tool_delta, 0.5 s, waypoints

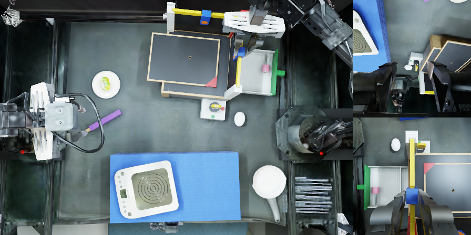R 199 642 236, -5 94 -34, -99 -1 10, 19. L -210 554 32, 50 87 5, -11 0 99, 45. Camera 848, 2 100 8, 100 -2 0

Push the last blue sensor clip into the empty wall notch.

R496500512500500500481 L500500500500500500501
